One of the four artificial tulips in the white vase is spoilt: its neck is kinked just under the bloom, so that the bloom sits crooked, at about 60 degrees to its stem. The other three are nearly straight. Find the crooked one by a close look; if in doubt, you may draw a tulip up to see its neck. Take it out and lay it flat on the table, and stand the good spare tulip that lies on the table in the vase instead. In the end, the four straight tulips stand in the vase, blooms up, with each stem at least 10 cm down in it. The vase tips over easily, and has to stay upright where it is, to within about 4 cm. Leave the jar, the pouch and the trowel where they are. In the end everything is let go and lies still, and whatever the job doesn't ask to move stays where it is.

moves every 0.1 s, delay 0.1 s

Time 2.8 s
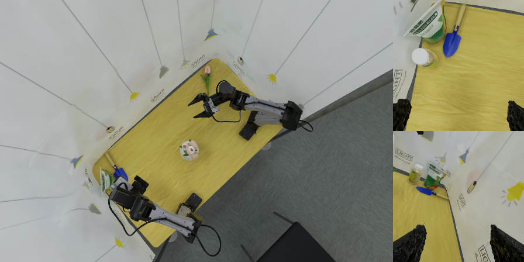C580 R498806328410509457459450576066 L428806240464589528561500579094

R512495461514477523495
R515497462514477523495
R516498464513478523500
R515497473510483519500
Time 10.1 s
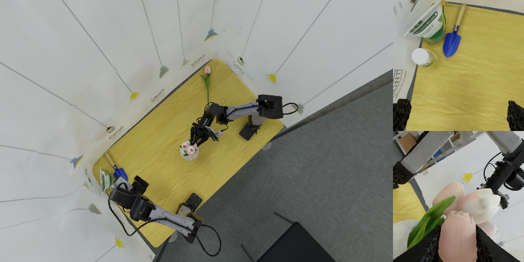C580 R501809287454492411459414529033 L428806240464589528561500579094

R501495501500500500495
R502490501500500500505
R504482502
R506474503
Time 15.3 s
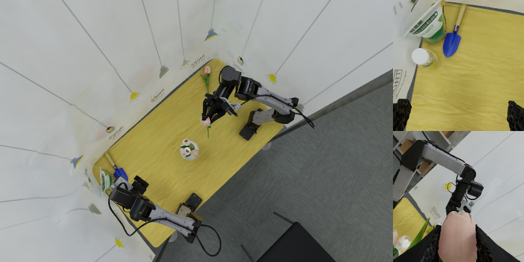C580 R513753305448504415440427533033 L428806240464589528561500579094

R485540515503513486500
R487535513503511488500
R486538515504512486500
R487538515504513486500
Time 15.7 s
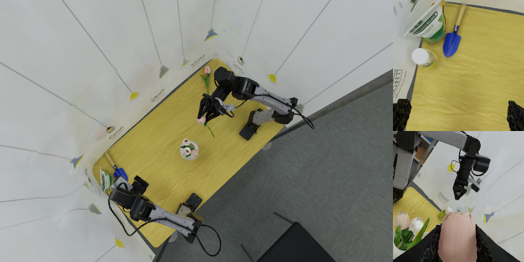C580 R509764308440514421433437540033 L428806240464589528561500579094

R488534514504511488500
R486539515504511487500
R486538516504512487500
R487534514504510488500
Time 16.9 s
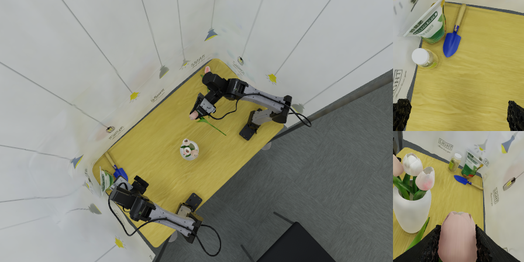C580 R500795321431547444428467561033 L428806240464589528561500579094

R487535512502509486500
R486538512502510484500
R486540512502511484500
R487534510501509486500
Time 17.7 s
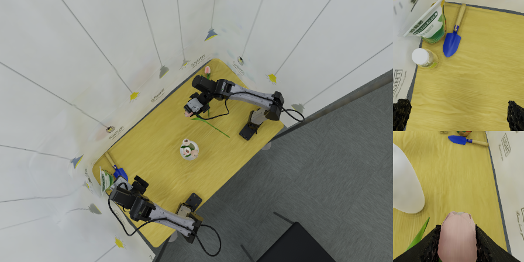C580 R493816329439568459436489576033 L428806240464589528561500579094

R487539512502510484500
R488534511502509487500
R487534511503509486500
R486534512503510486500
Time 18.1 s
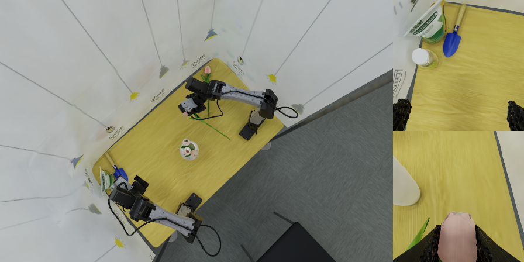C580 R491828333448577465443499582033 L428806240464589528561500579094

R486530510503508487500
R484530512503509487500
R483529513503510487500
R484523511503509489500
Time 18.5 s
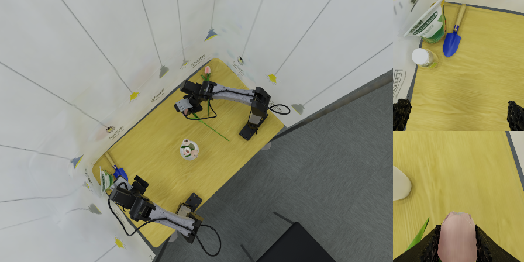C580 R488840336458585470452507587033 L428806240464589528561500579094

R485528511503509487500
R485532512503510486500
R485526510503508488500
R486531511503509486500
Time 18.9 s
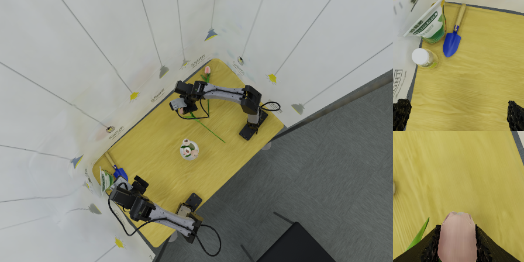C580 R484849340467591475463512592033 L428806240464589528561500579094

R486533511503509485500
R488528509502507488500
R492534507502507488500
R494533506502506489500
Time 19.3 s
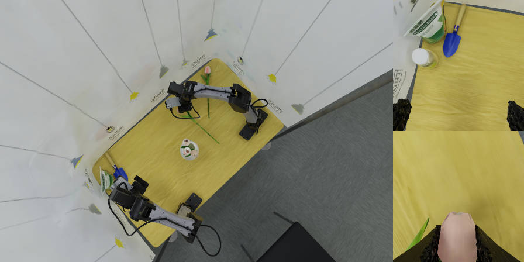C580 R481859344478595478474516595033 L428806240464589528561500579094

R492527505502504492500
R493526503502502495500
R495523501502500497500
R494522501
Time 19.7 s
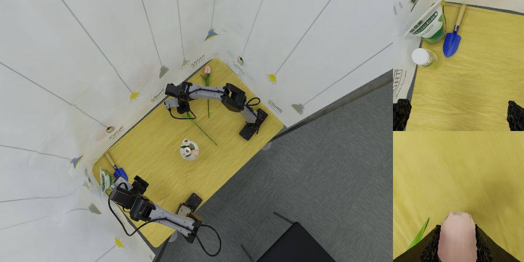C580 R481867345484596479480518596033 L428806240464589528561500579094

R495524501
R495523500
R495522500
R494521500
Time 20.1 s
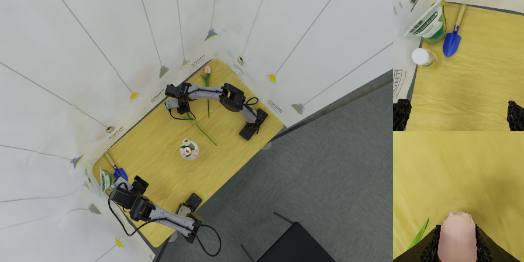C580 R481871346486597479481519596033 L428806240464589528561500579094

R495521500
R495522500
R496522500
R495519500
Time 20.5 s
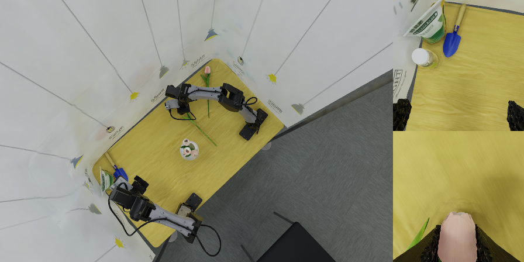C580 R481874346486597479481518596033 L428806240464589528561500579094

R495516500
R495514500
R496513500
R496513499
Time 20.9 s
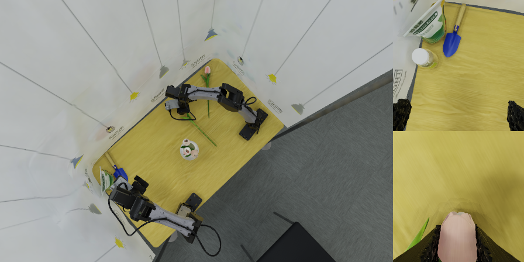C580 R480875346485597479481518596033 L428806240464589528561500579094

R497513499
R497513499
R497513499
R497513499
R497513499
R498511499
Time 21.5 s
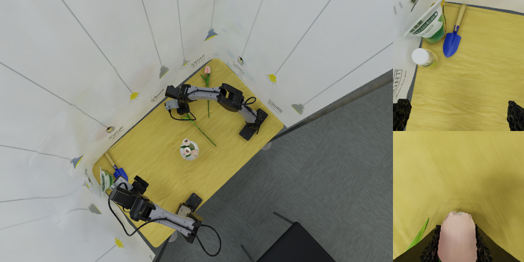C580 R480875346485597479481518597033 L428806240464589528561500579094

R498506498
R498502499
hold
hold
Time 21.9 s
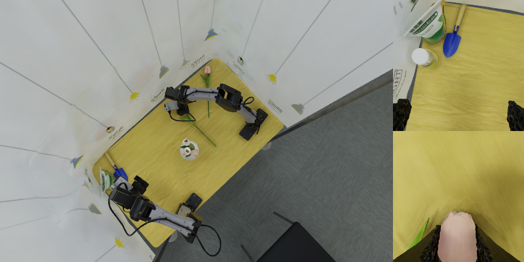C580 R480878345486597480480517597033 L428806240464589528561500579094

hold
hold
hold
R500500500500500500517
R500500500500500500517
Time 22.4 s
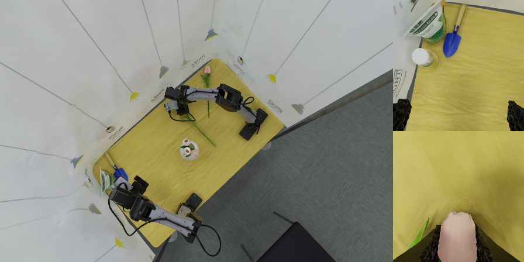C580 R479878346486597480480517597036 L428806240464589528561500579094

R500500500500500500511
hold
hold
hold
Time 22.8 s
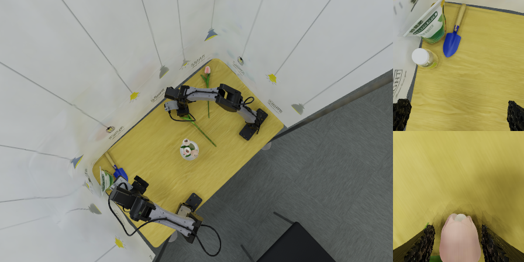C580 R479878346486597480480517597049 L428806240464589528561500579094

R503486503
R505472506
R509459511501504500500
R513447515501507501500
R518450521502515503500
R520456524503522505500
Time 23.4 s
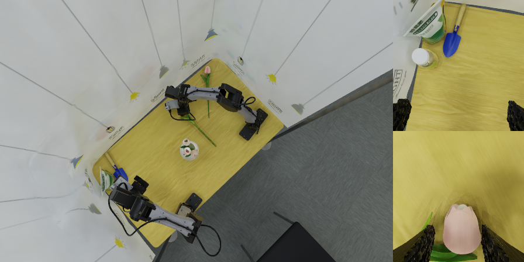C580 R481874347487597480483517597049 L428806240464589528561500579094

R524468524503527504500
R524479523502529504500
R518483525503530505500
R515481527504531507500
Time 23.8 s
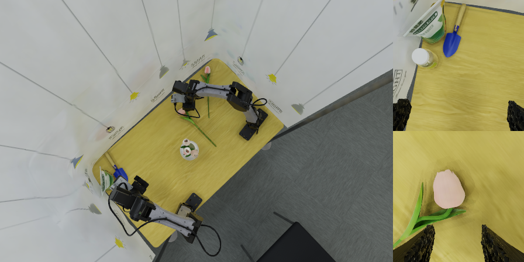C580 R490868352484598485505516599049 L428806240464589528561500579094

R512478528505531509500
R511477528506531509500
R511478529506531509500
R511480530506532509500
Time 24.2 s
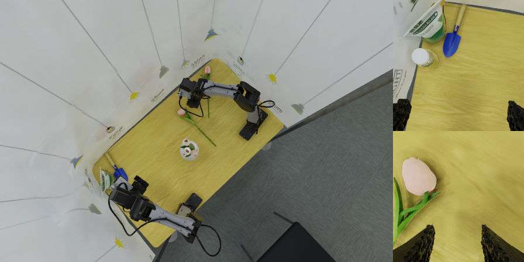C580 R497868358480598493532513594049 L428806240464589528561500579094

R512481531506532509500
R512481532506532509500
R511480532506532509500
R511481533506532509500
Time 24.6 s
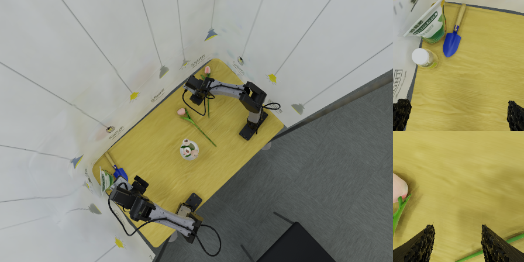C580 R503867365477597503557511582049 L428806240464589528561500579094

R511481533506532509500
R511482534507532508500
R511482535507532508500
R511482535507532508500
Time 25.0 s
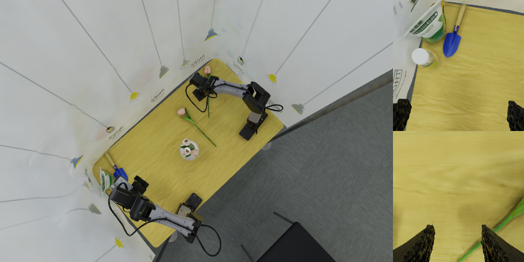C580 R507867372477597512577510563049 L428806240464589528561500579094

R512482536507532508500
R512482537508532508500
R511482537508532508500
R511483537508532508500
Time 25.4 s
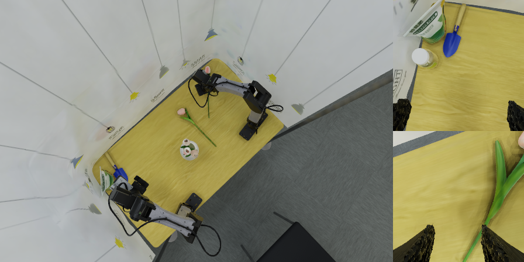C580 R511867380480596521592510539049 L428806240464589528561500579094

R511484538508532508500
R511485539508532507500
R511486539508532506500
R509487539507531506500
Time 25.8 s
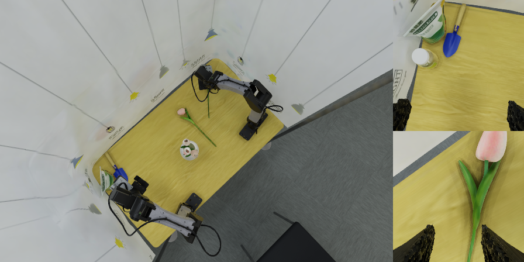C580 R516866388485594530598512512049 L428806240464589528561500579094

R505486533507524506500
R503485530507522505500
R503485528507520505500
R503485528507519504500
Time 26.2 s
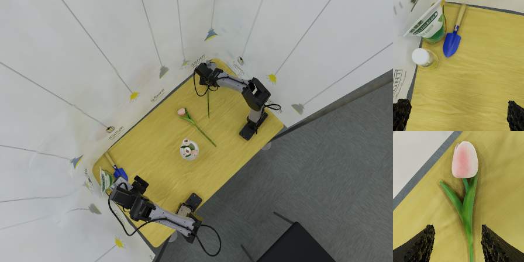C580 R518866394490593535599514491049 L428806240464589528561500579094

R505486525506517504500
R504486522506513503500
R504486520505512503500
R504486520505512502500
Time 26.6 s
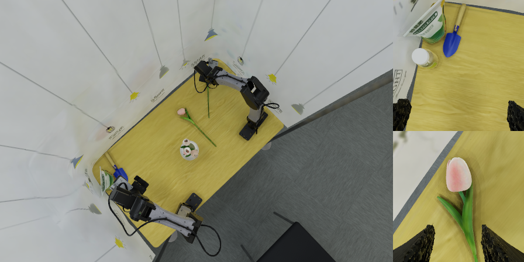C580 R519866398493592537597516479049 L428806240464589528561500579094

R504487521505513502500
R505487520505513502500
R506488516504510501500
R506488513504508501500
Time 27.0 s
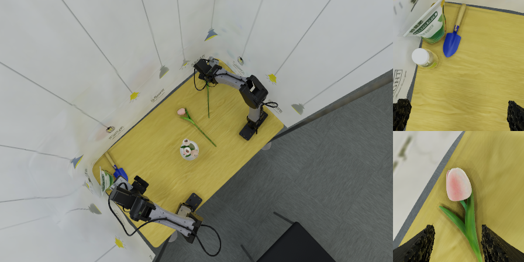C580 R519866401494592539594518472049 L428806240464589528561500579094

R505488511504506500500
R504488511504505500500
R504488510504504500500
R504488510504504500500
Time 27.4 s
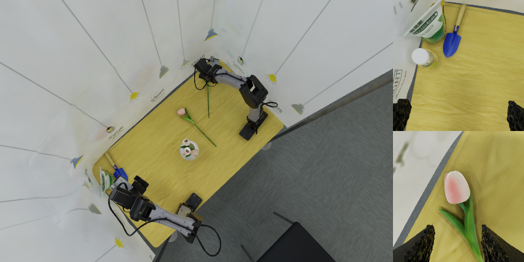C580 R519866402495592540593519470049 L428806240464589528561500579094

R504488510503504500500
R504488510503504500500
R504488510503504500500
R504488510503504500500
R504488510503504500500
R504490508503503500500
R504494504502502499500
R503497501
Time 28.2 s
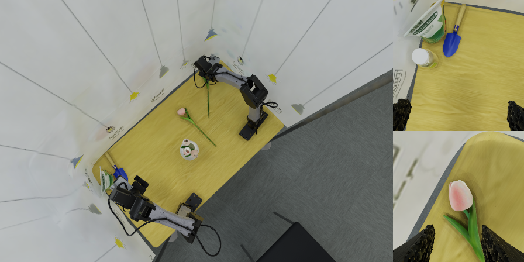C580 R520864404495590542592520468049 L428806240464589528561500579094

R502497500
R501497500
R501497500
R500497500
R500497500
R500497500
R500497500
R501498499
R500498499
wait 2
R500504503
R500510507500501499500
R500519512499501499500
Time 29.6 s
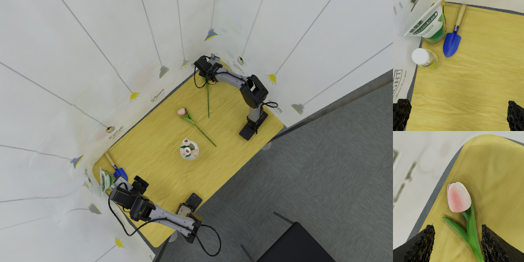C580 R520864405496590543592520467049 L428806240464589528561500579094

R499525516499501498500
R497518515
R493513515
R491509515503499503500
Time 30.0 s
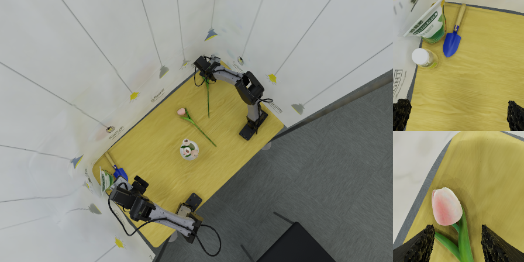C580 R522871407502592539592514464049 L428806240464589528561500579094

R491508514503498503500
R492509513502498503500
R493508511502497503500
R493508511502497503500
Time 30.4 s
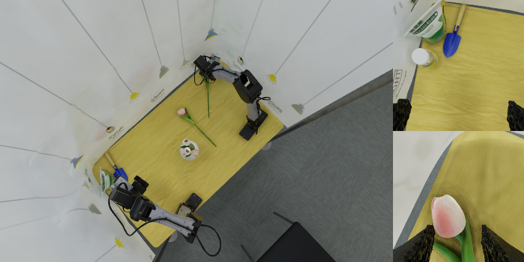C580 R522874409502592539592514462049 L428806240464589528561500579094

R492507509502497503500
R492509508502497502500
R492509508501497502500
R493508507501497502500
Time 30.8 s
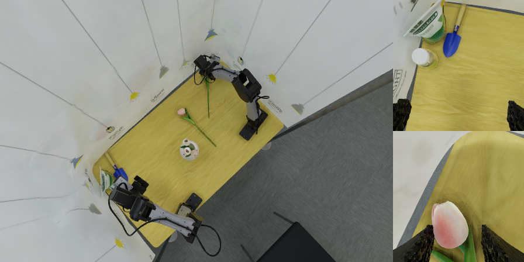C580 R522876411502592540591515462049 L428806240464589528561500579094

R493505507501497502500
R493501506502497503500
R493501505502496503500
R493501505502496503500
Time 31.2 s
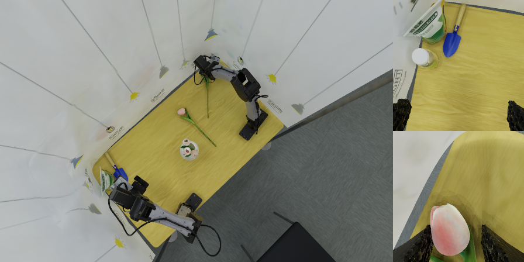C580 R522878411502592540591514462049 L428806240464589528561500579094

R494501504501497502500
R495502503501497502500
R495502503501497502500
R495502503501497502500
R495502503501497502500
R495502503501497502500
R495502503501497502500
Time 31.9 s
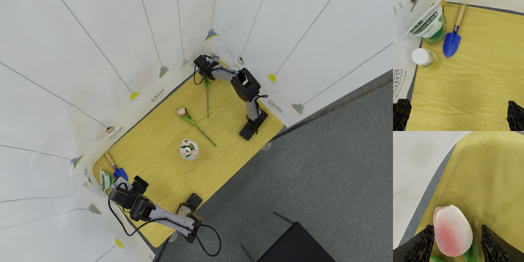C580 R521878412501591541592515463049 L428806240464589528561500579094

R496502502500497502500
R498503500
R499504498
R499504497
